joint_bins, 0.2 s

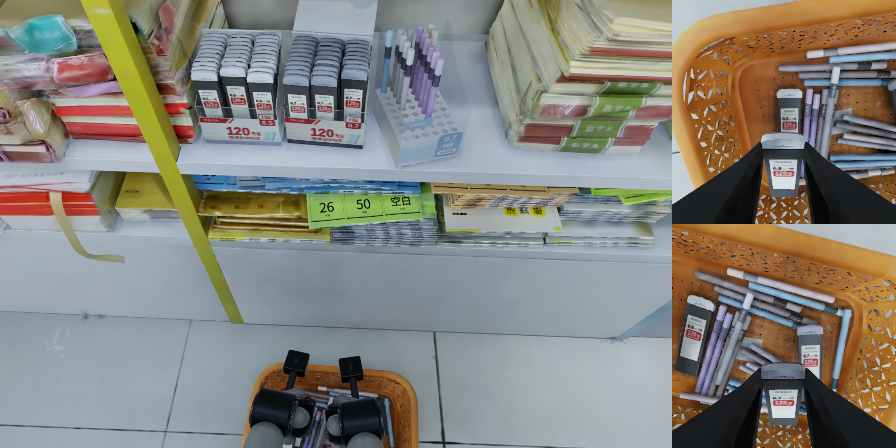R joints 8 -17 -5 -71 -22 59 -3, 468 -55 106, 21 3 -98, 18 -98 1, 32. L joints 5 -14 -5 -70 -18 60 -3, 473 71 107, 20 -4 -98, -17 -99 1, 32. Torso joints 146. Base. Camera 275 -25 1078, 56 2 -83, 4 -100 0

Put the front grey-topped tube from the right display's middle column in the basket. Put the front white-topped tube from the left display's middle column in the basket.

128 128 131 133 128 117 128 73 128 127 131 134 127 117 128 73 128 128 128 128
